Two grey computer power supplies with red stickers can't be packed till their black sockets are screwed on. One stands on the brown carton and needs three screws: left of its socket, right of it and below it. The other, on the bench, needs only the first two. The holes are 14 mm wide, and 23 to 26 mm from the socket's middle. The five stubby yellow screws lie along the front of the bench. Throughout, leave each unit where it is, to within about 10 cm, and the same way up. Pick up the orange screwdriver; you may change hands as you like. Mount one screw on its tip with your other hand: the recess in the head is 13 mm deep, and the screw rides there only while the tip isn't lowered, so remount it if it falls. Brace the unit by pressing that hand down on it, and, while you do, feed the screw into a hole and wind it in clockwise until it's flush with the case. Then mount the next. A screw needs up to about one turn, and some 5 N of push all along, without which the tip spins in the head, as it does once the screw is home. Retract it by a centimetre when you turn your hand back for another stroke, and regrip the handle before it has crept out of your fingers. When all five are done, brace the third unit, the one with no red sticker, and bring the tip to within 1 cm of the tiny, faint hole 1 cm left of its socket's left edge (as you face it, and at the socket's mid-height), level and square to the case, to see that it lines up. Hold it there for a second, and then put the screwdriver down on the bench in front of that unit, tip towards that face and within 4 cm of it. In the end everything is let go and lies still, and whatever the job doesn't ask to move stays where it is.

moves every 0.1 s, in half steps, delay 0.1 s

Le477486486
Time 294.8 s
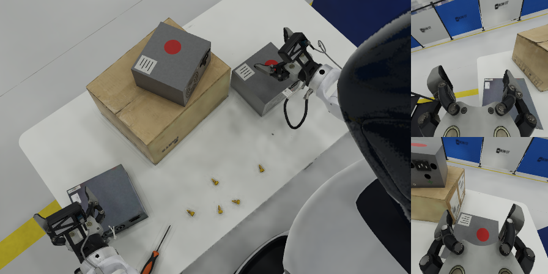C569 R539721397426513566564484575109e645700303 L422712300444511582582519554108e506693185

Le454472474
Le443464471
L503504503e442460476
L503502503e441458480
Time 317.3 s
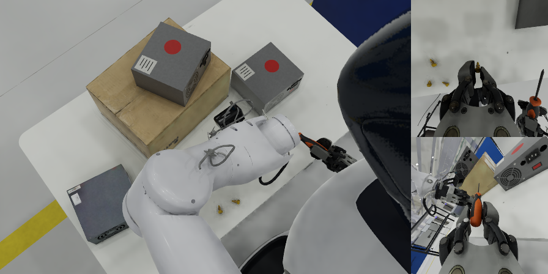C569 R568739336418494557535573559024e665682279 L531751341498595530580483558010e486641282

R483498486 L468456541512478492500
R485498487 L472464534509482492500
R485500487 L492468532510482491500
R485500487 L506468531510480491500
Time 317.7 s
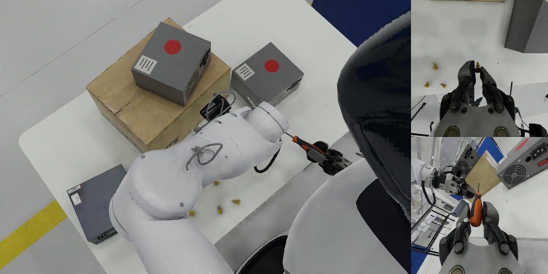C569 R565739333418494557535573559024e664683278 L525744348498593536569475567010e483637281

R486498488 L510472526509482492500e503488503
R489498491 L518482515506488492500e509488508
R491498492 L519488511505494497500
R492500494 L523494504504494498500
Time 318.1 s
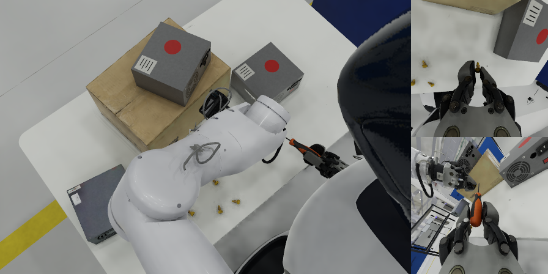C569 R563739332418494557535573559024e663683277 L527739353499591541560468574010e482636280

R492500494 L522494502
R494500495 L523496501501498496500
R495500496 L516496503
R492500494 L517496498501498498500
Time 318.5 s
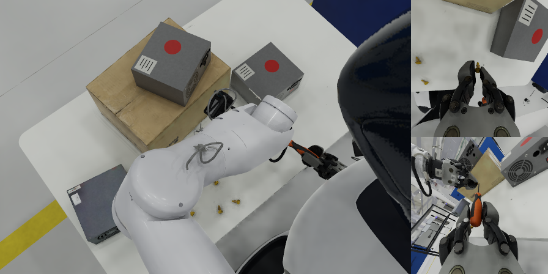C569 R562739331418494557535573559024e662683277 L530738353499590543557466575010e483637281

R488500490500498500490 L517498496
R491500492 L517500496
R495500496 L510500498
L506498499
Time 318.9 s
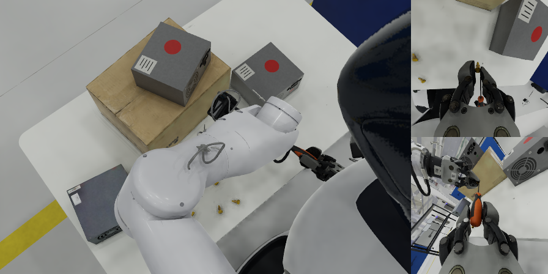C569 R561739330417494556534573559024e662684276 L532738353498590543556465575010e484638281

L506498499
L504498501
L504498501
hold
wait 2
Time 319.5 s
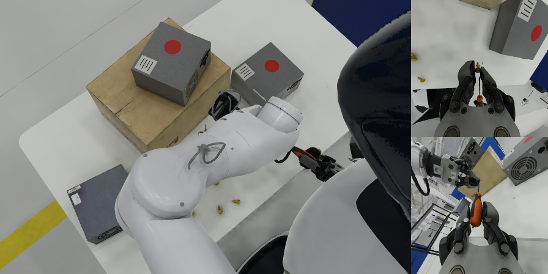C569 R561739329417494556534573559024e661684276 L532738353499590543556465575010e484638281

hold
R494498501
R487496503
R484496507
R484496510
R492498506
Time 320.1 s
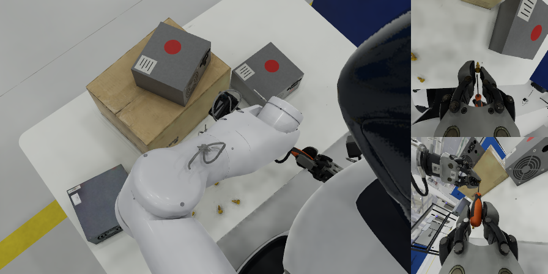C569 R558739330417494556535573559024e661685276 L533738352499590543556465575010e484638281

R494498508
R491498508
R492498509
R491498508
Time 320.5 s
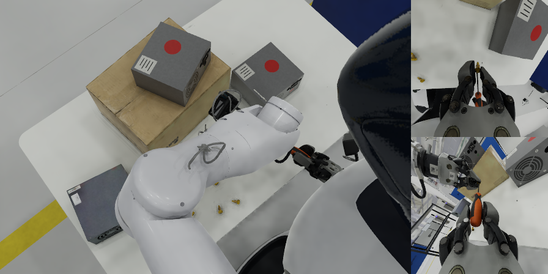C569 R556739331417494556534573559024e660686277 L532738353499590543556465575010e484638281

R488498508
R491498508 L503502497
R495496506 L505504494
R500498503 L497502500
